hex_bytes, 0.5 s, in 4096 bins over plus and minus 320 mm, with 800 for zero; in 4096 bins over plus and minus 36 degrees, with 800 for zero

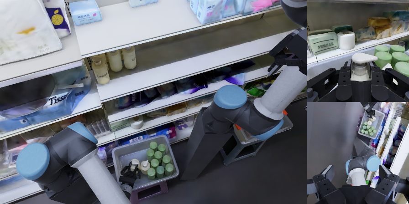R 270 337 236, -1 99 10, -58 -9 81, 85. L -128 1389 361, 21 26 94, 98 0 -22, 28. Camera 939, 0 85 52, 100 0 0

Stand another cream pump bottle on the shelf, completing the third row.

8008008008008008000008B68097D1A28818773FFF
